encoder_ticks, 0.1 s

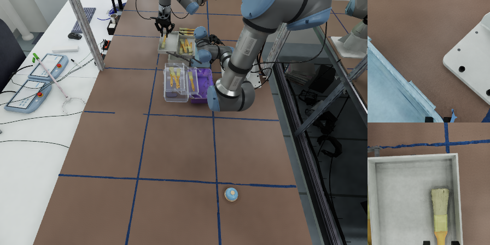R joints 44 -52 96 -96 114 -29, 538 -185 164, 7 -1 -100, 99 -8 7, 29. L joints -17 -133 -88 -111 -121 51, 208 -54 56, -32 -30 -90, -69 72 0, 16. Camera 380 1118 1009, 0 -56 -83, -100 -3 2
2549,1461,3137,950,3345,1718,29,1859,539,1046,784,669,2634,16

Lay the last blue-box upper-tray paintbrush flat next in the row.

2549,1472,3125,953,3346,1701,28,1859,539,1046,784,669,2634,0
